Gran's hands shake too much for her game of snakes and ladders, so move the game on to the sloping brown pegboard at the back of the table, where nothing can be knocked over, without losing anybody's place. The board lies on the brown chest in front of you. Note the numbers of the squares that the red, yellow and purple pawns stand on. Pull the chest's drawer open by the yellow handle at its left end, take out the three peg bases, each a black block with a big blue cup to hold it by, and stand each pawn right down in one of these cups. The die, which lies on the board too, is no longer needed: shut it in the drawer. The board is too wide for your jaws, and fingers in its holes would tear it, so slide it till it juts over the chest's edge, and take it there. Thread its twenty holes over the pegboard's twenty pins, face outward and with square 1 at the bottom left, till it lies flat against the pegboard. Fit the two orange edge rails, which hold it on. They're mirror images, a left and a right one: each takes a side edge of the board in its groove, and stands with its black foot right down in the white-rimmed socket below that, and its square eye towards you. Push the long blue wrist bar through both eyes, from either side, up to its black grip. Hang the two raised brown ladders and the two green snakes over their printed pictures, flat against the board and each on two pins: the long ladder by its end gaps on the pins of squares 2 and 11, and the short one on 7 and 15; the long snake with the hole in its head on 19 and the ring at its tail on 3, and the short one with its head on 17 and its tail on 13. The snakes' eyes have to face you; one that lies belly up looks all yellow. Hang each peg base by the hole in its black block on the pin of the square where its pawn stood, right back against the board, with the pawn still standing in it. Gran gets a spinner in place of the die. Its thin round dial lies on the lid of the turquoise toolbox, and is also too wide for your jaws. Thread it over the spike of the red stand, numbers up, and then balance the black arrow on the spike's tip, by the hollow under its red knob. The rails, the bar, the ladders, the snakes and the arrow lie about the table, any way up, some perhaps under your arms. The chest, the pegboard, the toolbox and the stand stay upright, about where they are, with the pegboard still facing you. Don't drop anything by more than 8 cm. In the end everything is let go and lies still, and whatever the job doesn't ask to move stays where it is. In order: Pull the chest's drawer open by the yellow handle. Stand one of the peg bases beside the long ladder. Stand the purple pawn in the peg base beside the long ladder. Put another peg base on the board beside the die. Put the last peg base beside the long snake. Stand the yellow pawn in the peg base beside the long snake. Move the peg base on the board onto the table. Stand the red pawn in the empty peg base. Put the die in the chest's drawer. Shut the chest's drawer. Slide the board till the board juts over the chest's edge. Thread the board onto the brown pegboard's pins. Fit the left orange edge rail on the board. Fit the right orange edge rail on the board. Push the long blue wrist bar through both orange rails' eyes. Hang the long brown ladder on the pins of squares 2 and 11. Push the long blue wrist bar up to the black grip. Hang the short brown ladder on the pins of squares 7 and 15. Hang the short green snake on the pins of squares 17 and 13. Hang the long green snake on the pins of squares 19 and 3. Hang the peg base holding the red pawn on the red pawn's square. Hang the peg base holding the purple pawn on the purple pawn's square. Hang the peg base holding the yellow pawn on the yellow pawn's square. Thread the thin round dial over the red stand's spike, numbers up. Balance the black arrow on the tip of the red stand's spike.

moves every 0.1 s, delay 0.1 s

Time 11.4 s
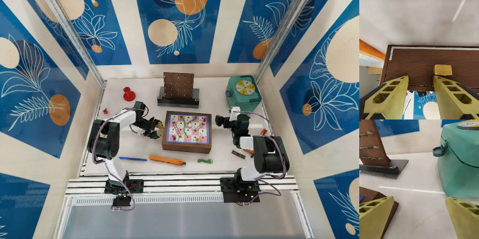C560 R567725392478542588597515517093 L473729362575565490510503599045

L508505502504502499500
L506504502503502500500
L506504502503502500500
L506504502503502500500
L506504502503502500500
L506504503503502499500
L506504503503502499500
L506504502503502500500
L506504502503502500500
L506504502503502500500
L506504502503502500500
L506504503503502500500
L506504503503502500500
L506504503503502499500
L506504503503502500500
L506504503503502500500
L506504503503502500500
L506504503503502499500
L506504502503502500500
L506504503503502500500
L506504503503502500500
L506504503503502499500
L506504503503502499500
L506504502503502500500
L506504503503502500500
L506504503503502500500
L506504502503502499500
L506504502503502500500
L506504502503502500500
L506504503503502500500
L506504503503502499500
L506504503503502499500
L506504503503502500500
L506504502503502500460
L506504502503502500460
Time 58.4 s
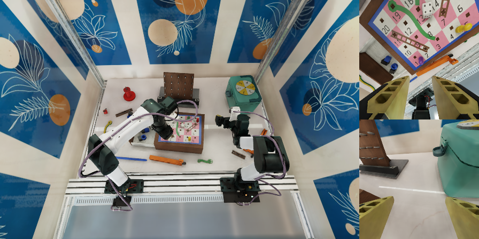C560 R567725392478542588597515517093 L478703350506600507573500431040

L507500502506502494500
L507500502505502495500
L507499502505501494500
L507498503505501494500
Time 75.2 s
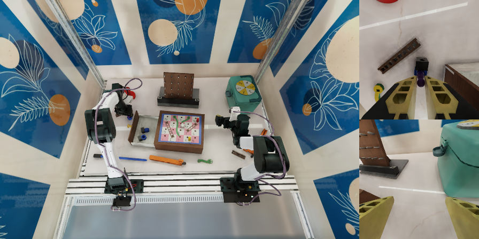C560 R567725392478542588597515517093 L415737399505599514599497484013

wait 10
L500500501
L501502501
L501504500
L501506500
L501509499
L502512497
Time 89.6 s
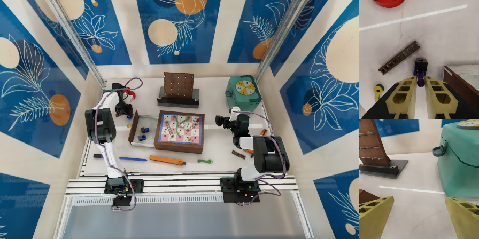C560 R567725392478542588597515517093 L415737400505599515599498484013

hold
hold
L498499500
L498499500
L498499500
L498499500
L498499500
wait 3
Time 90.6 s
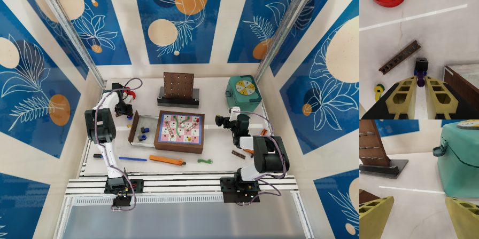C560 R567725392478542588597515517093 L415737400505599515599498484013

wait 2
L501500500500500501490
L501501500
L501503499499500501490
L501504499
L501505499
L501506499498500500490
L501505499
L501504499
hold
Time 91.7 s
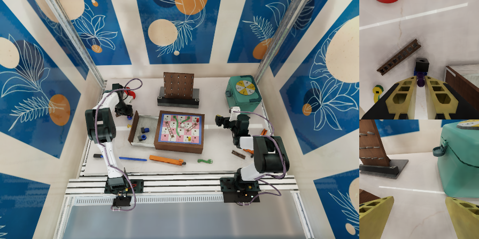C560 R567725392478542588597515517093 L415739400505599514599497484013

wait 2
L501502500
L501504500
L501506500
L501507500
L501506500
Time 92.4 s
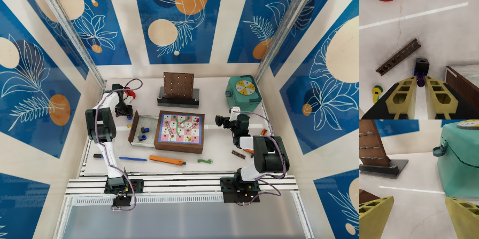C560 R567725392478542588597515517093 L415739400505599513599497484013

L501505499
L501504499
L501504499
L501503499
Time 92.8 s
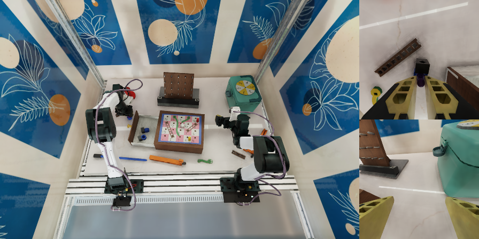C560 R567725392478542588597515517093 L415740400505599513599497484013

L501503499
L501502500
hold
hold
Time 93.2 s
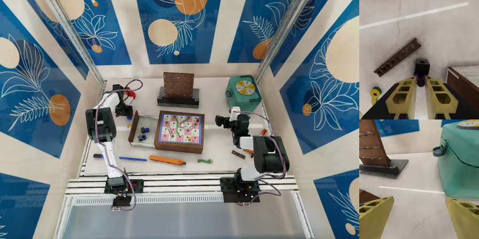C560 R567725392478542588597515517093 L415740400505599513599497484013

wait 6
L500501500499499500514
L500501499499499500512
L500500499499499500510
hold
L500498500
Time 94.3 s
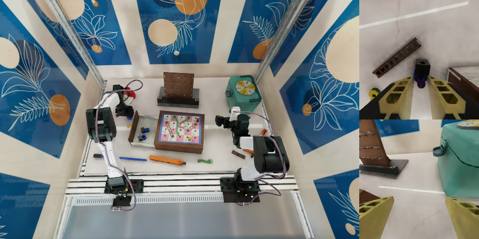C560 R567725392478542588597515517093 L415741400505599513599497484023

hold
L499486499
L499474498
L501457497
L503441497
L513430492498497501510
L523422485495494501510
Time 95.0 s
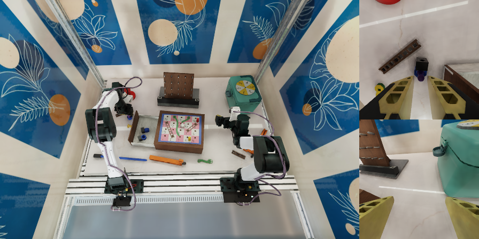C560 R567725392478542588597515517093 L415735400505599511599497485026

L538425474492491502517
L548433463488489503513
L546451454486487504519
L539464453486486506513
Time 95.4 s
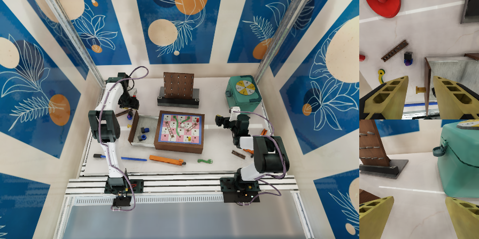C560 R567725392478542588597515517093 L425720399503600508599498488045

L531473455487485507506
L525481458489486508500
L523488460491486509500
L521495461492487509500
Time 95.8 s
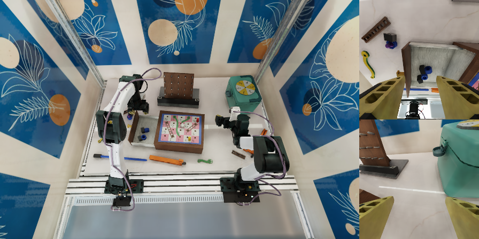C560 R567725392478542588597515517093 L439717389498600493600502497057

L513504463492489509500
L505506470495491507500
L499505478498493505500
L498501487501495504500
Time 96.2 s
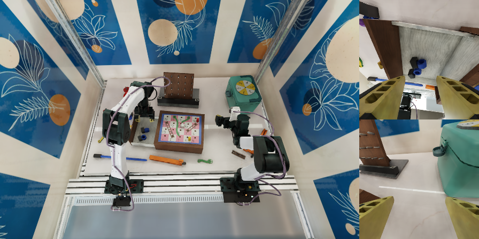C560 R567725392478542588597515517093 L446724378491598481599510504057

L498497495504496503500
L498495497505498502500
L498494497505498501500
L498493497504499501500
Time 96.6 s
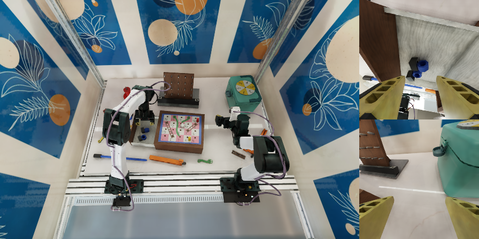C560 R567725392478542588597515517093 L445729376489597479599512507057

L498491498505499501500
L498491498504499501500
L498492497504499501500
L498489498504499501500
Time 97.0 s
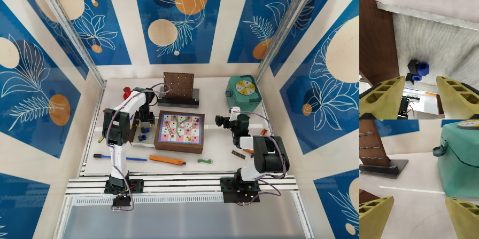C560 R567725392478542588597515517093 L445732375489597479599513507057

L498487497503499501500
L498484498503499501500
L498484497503499501500
L498484497503499501500
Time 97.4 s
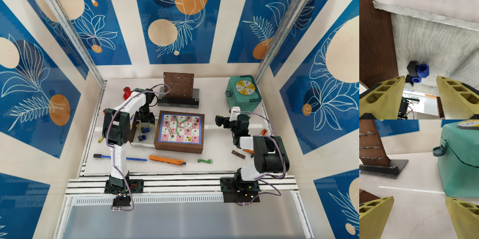C560 R567725392478542588597515517093 L445733376489597480599512508057

L498484497503499501500
L498484497503499501500
L498484496
L498485496
L499489496
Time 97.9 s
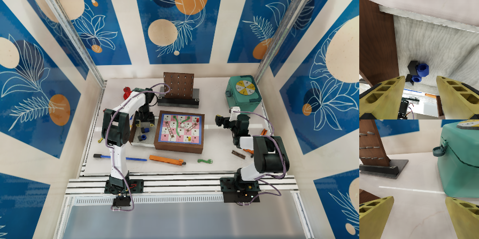C560 R567725392478542588597515517093 L445732376490598482599512508057

L499490496
L499490496
L499490496
L499490496
L499490496
L499491496
L498493495
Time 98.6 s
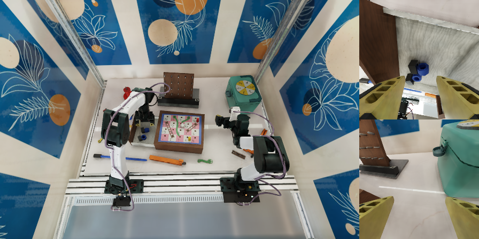C560 R567725392478542588597515517093 L445731376489598483599512509057

L498496495
L498498494
L498499494
L498499494
L498499494
L498499494
L498499495
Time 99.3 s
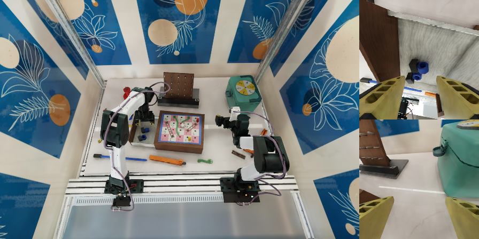C560 R567725392478542588597515517093 L445729376489598485599512509057

L499499496
L499499498
L500500499
hold
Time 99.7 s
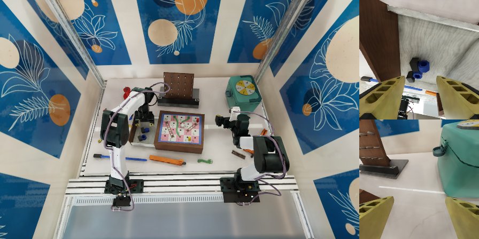C560 R567725392478542588597515517093 L445729375489598483599513509057

hold
L499506498
L498512498
L497518498500500500505
L498520503502499499505
L500515508504499499500
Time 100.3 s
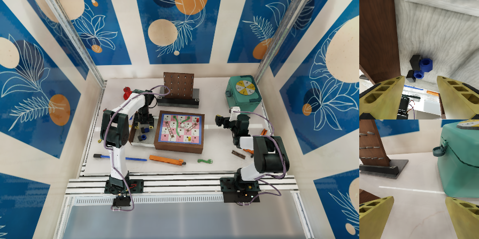C560 R567725392478542588597515517093 L444733371488597479599514508060

L501514511505499498500
L501514511505500498500
L500513510504500499500
L501513509504500499500
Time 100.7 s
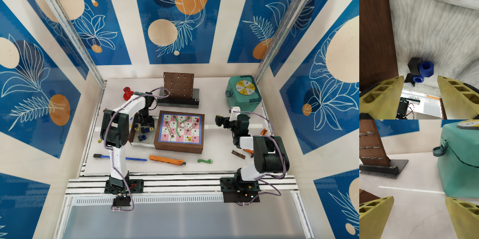C560 R567725392478542588597515517093 L444736371488597479599514508061

L501513510504500499500
L500514508503500499500
L500514509503500499500
L500515509503500499500
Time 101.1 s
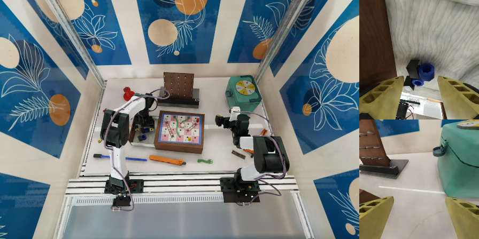C560 R567725392478542588597515517093 L444738371488597480599514508061

L500515508503500499500
L500513508
L500511508
L500509509
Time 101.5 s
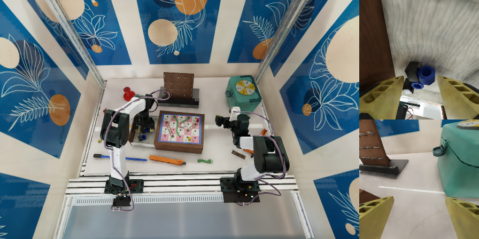C560 R567725392478542588597515517093 L444739371488597481599514509061

L500509508
L500509507
L500508507
L500508507
L500508507
L500508507
L500508507
L500508507
L500508507
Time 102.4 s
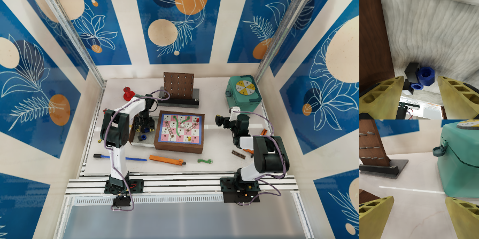C560 R567725392478542588597515517093 L444740371488598482599513509061

L500508506
L500507504
L499507502
L499506500
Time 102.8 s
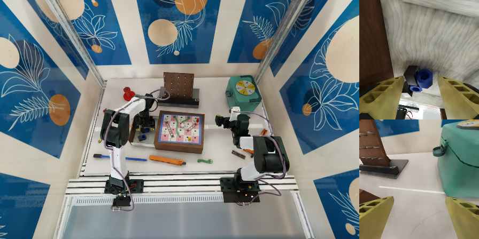C560 R567725392478542588597515517093 L444740373489598484599513509061

L499506500
L499506499
L499506500
L499506499
L499506499
L498506499
L498506499
L499506499
L499506500
L498506499
L499506500
L499506500
L499506499
L499506499
L499506500
L499506500
L499506499
L499506500
L498506500
L499506499
L499506499
L499506499
L499506499
L499506499
L499506499
L498505499
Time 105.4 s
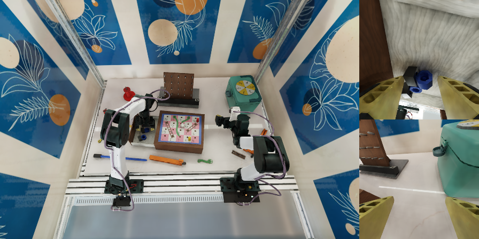C560 R567725392478542588597515517093 L444741373489598484599513509061

L499502500
hold
hold
hold
L499500501500500500460
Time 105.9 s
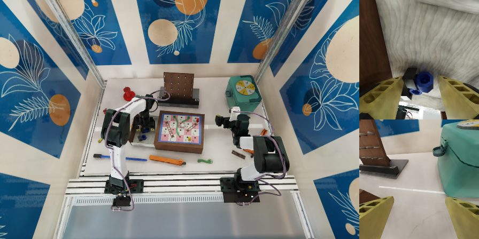C560 R567725392478542588597515517093 L444742373489598483599513509061

L499500501500500500460
L500500501500500500460
L500500501500500500460
L500500501500500500460
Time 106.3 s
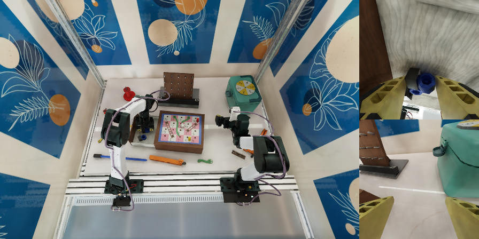C560 R567725392478542588597515517093 L444742373489598483599513509050

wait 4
L501489502
L502479503
L502468504
L502461503
L503455502499500500490
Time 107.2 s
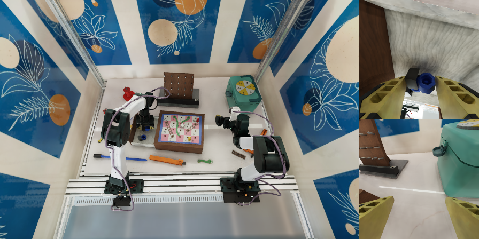C560 R567725392478542588597515517093 L444739375489598485599513509050

L504450503500500500490
L509442510504502500490
L514437516508503500490
L518433517512505500490
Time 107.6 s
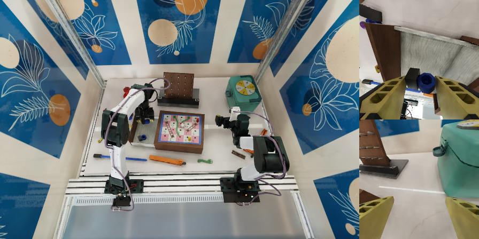C560 R567725392478542588597515517093 L446724382491599491599510510050

L522434514513507501490
L525436506514509502490
L526436502516510502490
L526437497518510502490
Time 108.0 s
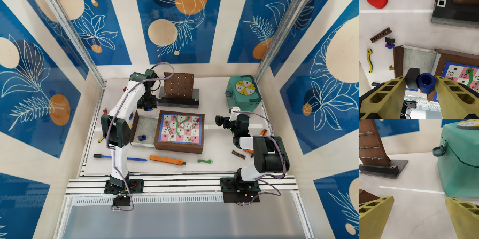C560 R567725392478542588597515517093 L454703390492599510600508505050

L525435495520510501490
L525433492523510500490
L525427489526510499490
L525425487529511498490
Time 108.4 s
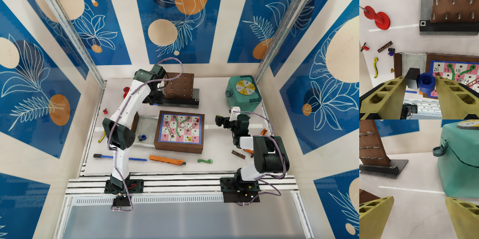C560 R567725392478542588597515517093 L464690391492596526599510495050

L527425487531511496490
L529432488532511495490
L530441489532510494490
L532453489532509493490
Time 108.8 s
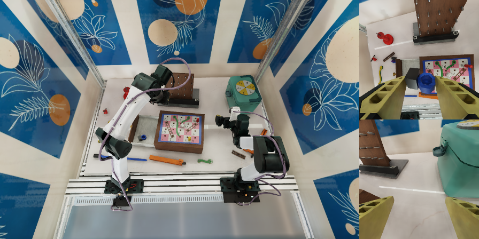C560 R567725392478542588597515517093 L472674384497588547598511485050

L535459490533509491490
L536468488534508488490
L537474487535508486490
L528472495529505486490
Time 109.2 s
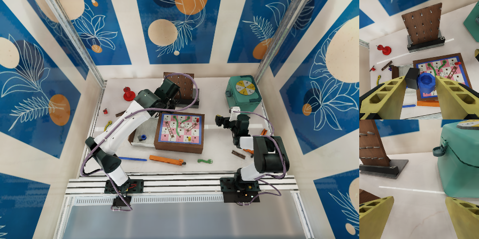C560 R567725392478542588597515517093 L482673377504577564596515475049

L524476497527503484490
L521482496527503482490
L518494488525503483490
L518495485524504483490
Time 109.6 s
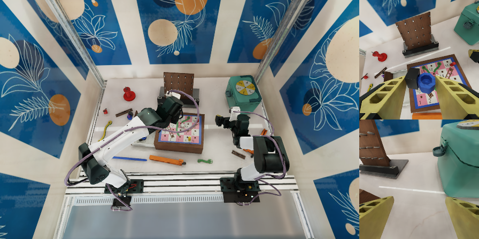C560 R567725392478542588597515517093 L487678373511567574595515473049

L516492488523503481490
L512494489522502481490
L510482495519501482490
L508483495518501482490
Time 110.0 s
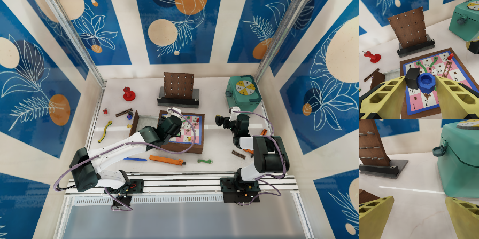C560 R567725392478542588597515517093 L489693365518557580594515468049

L505486493517501481490
L501498486516501482490
L504490490514501484490
L504488493514501483490
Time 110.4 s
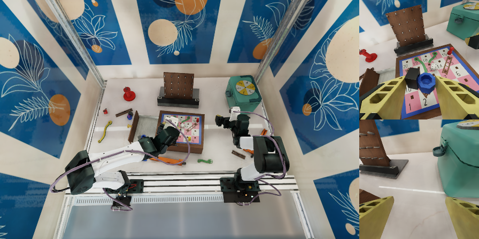C560 R567725392478542588597515517093 L488700361522551583594512468049

L502486495514500482490
L499491492513500483490
L501489493512501485490
L505480496511501485490
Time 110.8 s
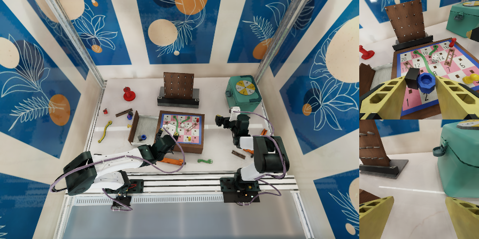C560 R567725392478542588597515517093 L486709357524546585594511467049

L507477500511500485490
L507478501510500486490
L507482501509500487490
L506485500507500489490
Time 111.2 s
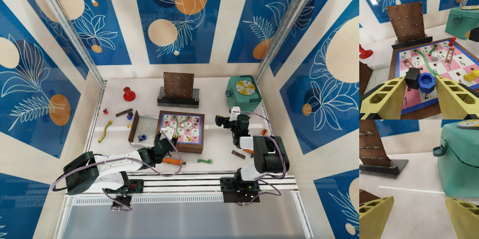C560 R567725392478542588597515517093 L485711357526542587594508468049

L507487500507501490490
L507489500506501491490
L506490500506501491490
L507488500506501491490
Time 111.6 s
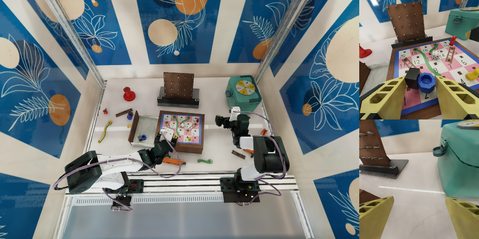C560 R567725392478542588597515517093 L485713356527541587594507468049

L507485500506501491490
L507482500506501491490
L507481500506501491490
L507482500505501492490
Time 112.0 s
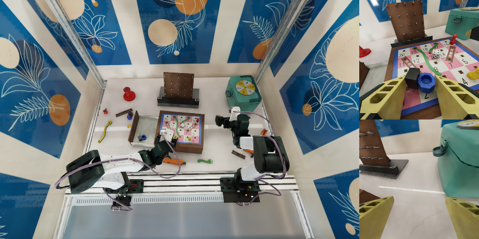C560 R567725392478542588597515517093 L485714356527540588595506468049

L506483500505501492490
L506483499505501492490
L506483499505501492490
L506483500505501493490
L506483500505501492490
L506483500505501492490
L506483500505501492490
L506483499505501492490
L506483499505501493490
L506484500505501493490
